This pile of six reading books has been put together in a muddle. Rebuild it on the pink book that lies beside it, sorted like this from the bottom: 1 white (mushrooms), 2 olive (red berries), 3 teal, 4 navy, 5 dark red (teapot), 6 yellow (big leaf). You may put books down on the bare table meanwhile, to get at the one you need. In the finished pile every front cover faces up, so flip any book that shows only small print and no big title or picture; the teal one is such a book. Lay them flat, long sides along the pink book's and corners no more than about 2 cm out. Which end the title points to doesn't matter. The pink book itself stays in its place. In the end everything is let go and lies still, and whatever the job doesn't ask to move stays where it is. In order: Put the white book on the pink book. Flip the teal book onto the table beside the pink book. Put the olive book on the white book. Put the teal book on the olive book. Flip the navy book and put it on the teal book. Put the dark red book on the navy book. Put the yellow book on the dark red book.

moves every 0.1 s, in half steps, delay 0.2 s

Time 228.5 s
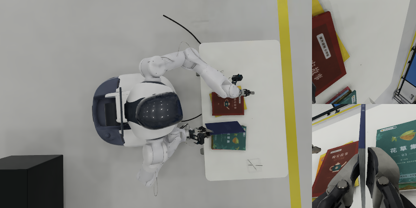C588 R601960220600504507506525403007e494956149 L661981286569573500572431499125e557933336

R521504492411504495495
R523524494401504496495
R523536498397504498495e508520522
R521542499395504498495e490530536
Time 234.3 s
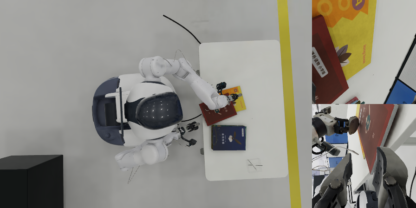C588 R581990235591521537483597485025e456952176 L645993281566572521568430522125e546948323

R496508500 L492514501
R497504499 L492514501
L492514501
L492514501
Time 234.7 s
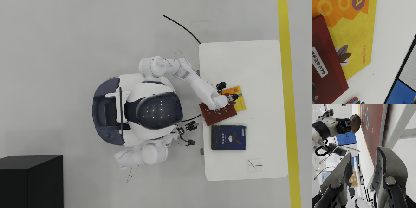C588 R580992235590521538481598493025e456952178 L645993281566572521568430522125e546948323

L492514501
L492514501
L492514501
L492514501
L494506502
L500496504
L526496497498498507500
L555496488495496510500
L578502480495494515500
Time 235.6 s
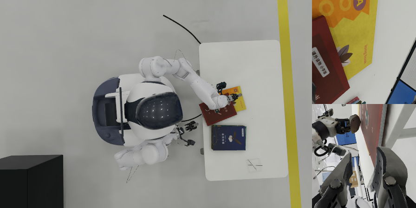C588 R580992235590521538481598493025e455952178 L646993281564574521570432522125e549945320

L585508477495494517500
L560518484498494511500
L535526496500496506500
L512528504
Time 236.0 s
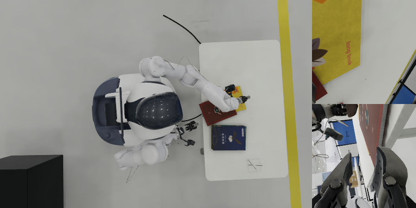C588 R580992235590521538481598493025e455952178 L660994276557580520575440527125e558935308

L502518506
L500500500
L500500500500500500500
L503502497
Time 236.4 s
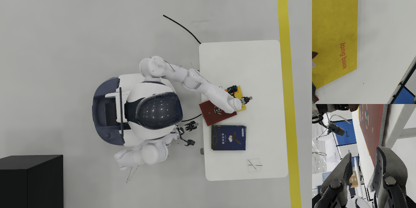C588 R580992235590521538481598493025e455952178 L662997276555581521576441527126e560931303

L501506504
L500502504
hold
hold
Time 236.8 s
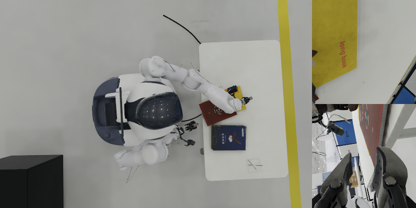C588 R580992235590521538481598493025e455952178 L662997275556581519576441527126e560931303

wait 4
L495502498
L492502496
L482504492499498503500
L474506488500498504500
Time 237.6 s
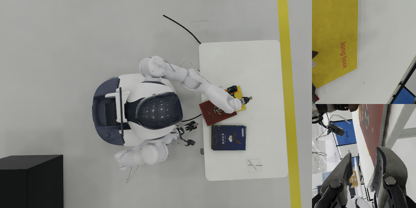C588 R580992235590521538481598493025e455952178 L661997275556581520576441527126e560932304

L466506476
L457506471499504503500
L453502466500508496500
L452498469503510490500
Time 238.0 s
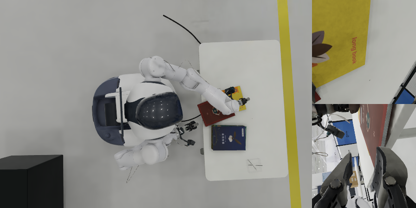C588 R580992235590521538481598493025e455952178 L656997272555581520576442528126e557936305

L462500473502508493500
L474502482500506496500
L486502492
L492504496
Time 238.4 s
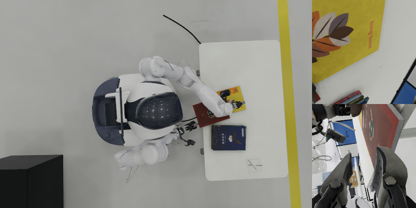C588 R580992235590521538481598493025e455952178 L649996267560578519574437523125e553942308

L496504500
L497504499
L497506499
L497504499
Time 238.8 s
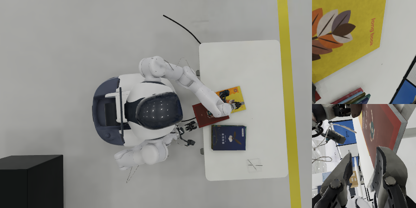C588 R580992235590521538481598493025e456952178 L648996267561577519574436523125e552943309

L497502499
L497502499
R497510499500502496500
R495518498503502490500
R486542497508502482500
R481558494511502472500
R499560503506502481500
R523542511503500490500
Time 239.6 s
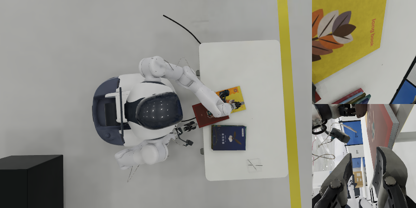C588 R577997234593505537495600499025e458954179 L648996267561577519574436522125e552943309

R543512518502500493500
R550504520
R539496518
R526496512
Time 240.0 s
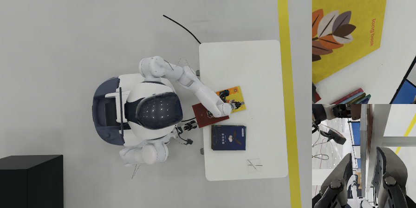C588 R584999236593501537499600500025e464960182 L648996267561577519574436522125e552943309

R512500508500500500476
R507498506502500499476
R503500503500500500487 L505496502
R505498502500500500494 L512490504
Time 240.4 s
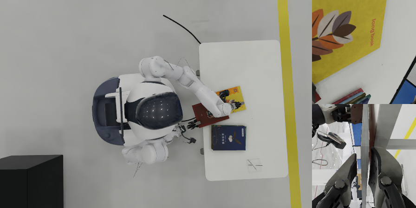C588 R587999238593500536500600500008e466962184 L648996267561577519574437522125e552942309

R504484505500500500494 L535472532502508495500
R505472507500500500494 L553452557502514489500
R502440512 L564440581503518484500
R504412516 L564436581502520482500
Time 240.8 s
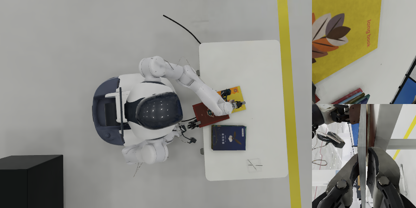C588 R587999238593501536498600500008e466962184 L653993272563576516574435517125e553941314

R523422475501508497494 L550448565503514484500
R540448430501518497494 L533464543502510489500
R554472392499526498494 L518478515502506493500
R557480385499526498494 L510484509
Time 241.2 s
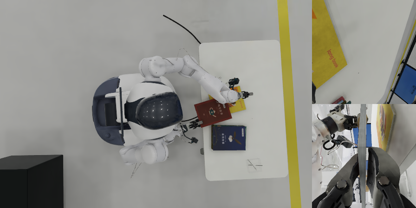C588 R591989233595502531498600500008e463960184 L662985284570571508570429509125e555939326

R562486385498524501494 L506490500
R562486392499522503494 L504490500
R561486405499518503494 L504490500
R558488415499514503494 L506490500
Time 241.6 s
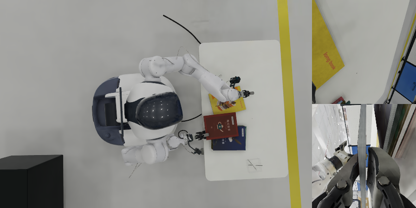C588 R602988211599505515495600501008e466962182 L662985285571570509569428508125e555939328

R542490442499510503494 L505492502
R528490462498506501494 L503494501
R513492484
R506492493
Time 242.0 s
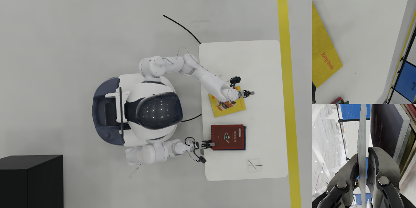C588 R610988199599508507492600501008e471964181 L663984285572569509569428507125e555938328

R502494499
R503494501
R503494501
R503494501
R503494501
R502496499
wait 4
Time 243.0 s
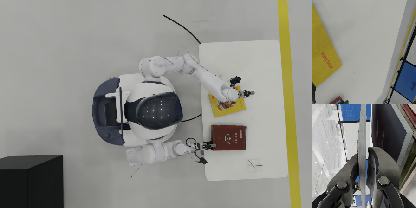C588 R611987198599508507492600501008e472965181 L663983285572569509569428507125e555938327

R500506500 L509506501
R500514500 L518510502
R499522498 L538520505500500496500
R499524498 L555530505501502491500
R502512499498502507514 L559538510502500493500
R502502499499504513500 L557538511504500494500
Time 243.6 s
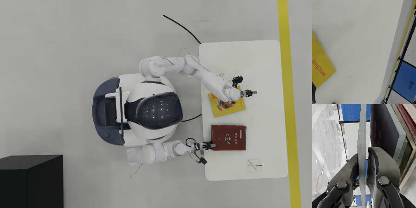C588 R611990197600507507493600501008e472965181 L671986286575566508565425508125e558935323

R503486501500504523522 L536534506
R503482501501506536513 L515532505
R506476500499506539527 L503524501
R510474498499506539521 L499516498
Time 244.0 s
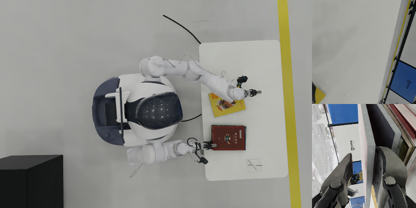C588 R611990198597526504474597500030e474966182 L679993288577564509563423507125e561931316

R516482496500506540532 L496510495
R520484497499508539522 L492508495
R526486497499508539532 L480512492498496511500
R532488501502506540522 L468520495496490525500
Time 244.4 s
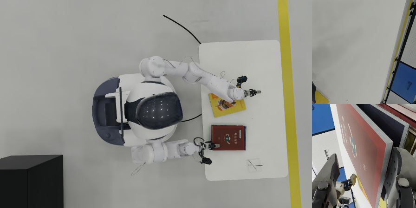C588 R613988197584554500446584501068e484969181 L678994287577564509563423507125e562931313

R514486497496502525518 L454522491493482533500
R486498492494500524508e567468388 L441524490491476533500
R449498506493492505487e495448382 L432520483492482524500
R425490522497484482484 L427514476493488515500
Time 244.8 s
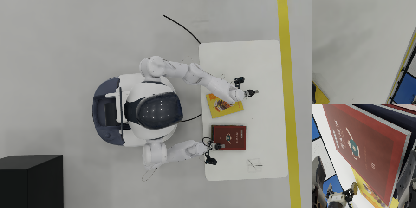C588 R615986198572569499431572505094e496967168 L670998288561577516575437518125e561931312

R392504542502472476463 L426512472496494508500
R382506544503470473472 L426508474497496503500
R383516552503470473461 L428506471
R393524561503472473474 L431508474496496501500e452552503
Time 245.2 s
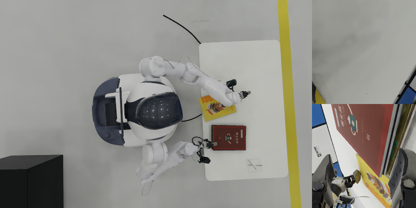C588 R600981204585552511448585498056e486954149 L656999284555581519578442524125e556939314

R417544582504474477482 L449506478e462538495
R438558598504478482494 L463508480
R458562605504480482495 L483496489
R468558610504480482500 L495486493
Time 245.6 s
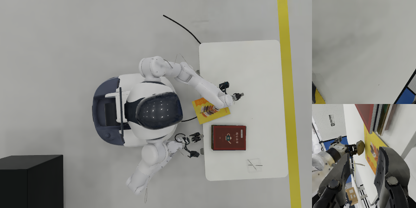C588 R584985220590532529469595492028e476944144 L647999281555581519577442527125e549946316

R479548580502486489500 L511458502501508497500
R485534552502492493500 L524432506500518496500
R493518522 L535412515501528491500
R496514508 L542404521501536487500
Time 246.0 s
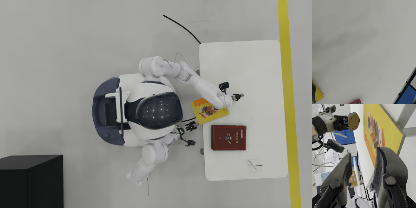C588 R580992236590520539481598492026e476952152 L648992281556581516578442521125e550945320

R498508501 L540408521501538487500
R498506501 L536414521500536487500
R497506499 L524438512501526491500
R497506499 L516460509502516495500e517460547
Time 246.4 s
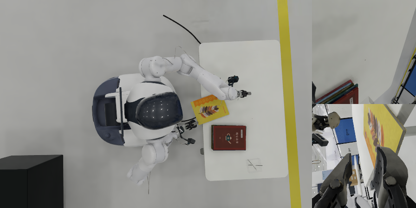C588 R580993237590520539482598492026e476954153 L655974285565576500576435501125e552940330

R498506501 L506484500499508498500e513470529
R498504501 L504494505
L497504497
L496504495
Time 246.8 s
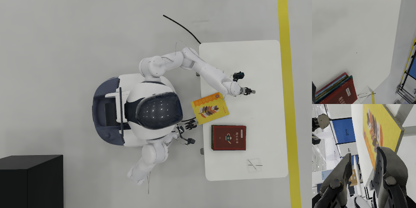C588 R580993237590520539481598492026e476954153 L658968287567574496574433496125e555935337

L498504494
L499504496
hold
hold
